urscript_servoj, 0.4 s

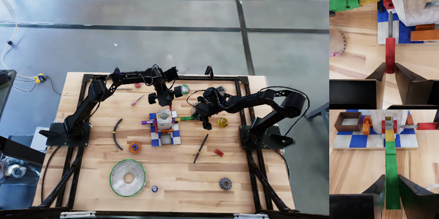R joints -31 87 25 10 -27 -29, 97 -151 41, -10 70 -71, 99 12 -2, 16. L joints 28 136 110 -49 20 111, 183 -24 44, -20 -36 -91, -11 93 -35, 12. Camera -314 6 1024, 42 0 -91, 1 -100 1
servoj([-0.5409, 1.5185, 0.4447, 0.1676, -0.4704, -0.5010]) # right
rq_move(205) # right
servoj([0.4867, 2.3713, 1.9116, -0.8587, 0.3451, 1.9368]) # left
rq_move(216) # left

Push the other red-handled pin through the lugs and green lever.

servoj([-0.5193, 1.5365, 0.4642, 0.1751, -0.4586, -0.4810]) # right
rq_move(255) # right
rq_move(255) # left
